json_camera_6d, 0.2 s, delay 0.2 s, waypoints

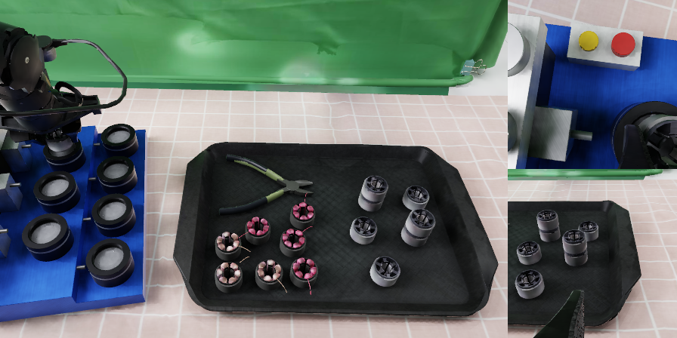R 313 150 393, -3 -49 87, 100 0 4, 100. L -286 -54 614, -16 28 95, 96 -19 22, 35. Camera 521, 2 -68 -73
{"right": {"position": [0.313, 0.150, 0.393], "rotation": [0.017, -0.874, -0.485, 0.999, 0.000, 0.036], "gripper": 0.100}, "left": {"position": [-0.286, -0.054, 0.614], "rotation": [-0.237, -0.942, 0.238, 0.958, -0.186, 0.218], "gripper": 0.035}}

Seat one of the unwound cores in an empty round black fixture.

{"right": {"position": [0.313, 0.150, 0.393], "rotation": [0.017, -0.874, -0.486, 0.999, -0.001, 0.036], "gripper": 0.100}, "left": {"position": [-0.286, -0.041, 0.624], "rotation": [-0.231, -0.935, 0.270, 0.960, -0.174, 0.220], "gripper": 0.024}}
